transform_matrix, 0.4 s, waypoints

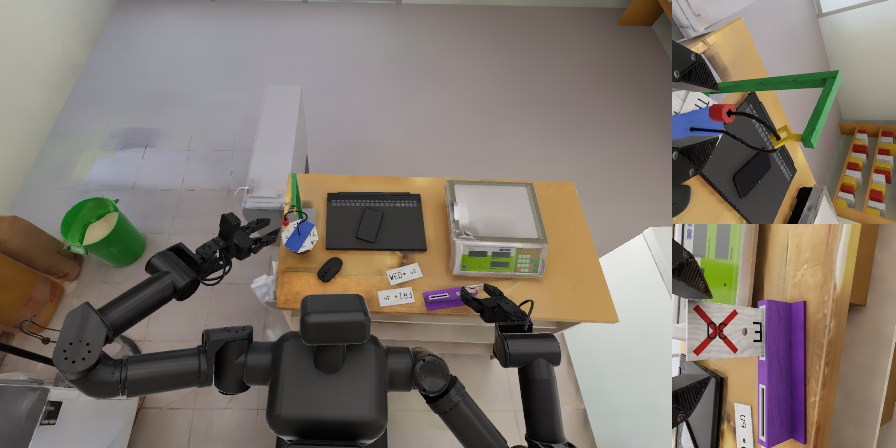R 281 -447 127, 69 13 -71, -18 98 2, 68. L 419 204 238, 68 -57 -47, -64 -77 0, 41. Camera -115 -23 1255, 48 2 -88, 4 -100 0
right matrix: -0.700 -0.175 0.692 0.281 -0.114 0.984 0.134 -0.447 -0.705 0.015 -0.709 0.127; gripper: 0.068
left matrix: 0.357 -0.644 0.677 0.419 -0.303 -0.765 -0.568 0.204 0.884 -0.002 -0.468 0.238; gripper: 0.041

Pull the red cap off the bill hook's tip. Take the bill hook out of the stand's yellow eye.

right matrix: -0.750 0.090 0.656 0.273 0.286 0.937 0.199 -0.437 -0.597 0.337 -0.728 0.162; gripper: 0.040
left matrix: 0.357 -0.644 0.676 0.419 -0.304 -0.765 -0.568 0.204 0.883 -0.003 -0.469 0.238; gripper: 0.040
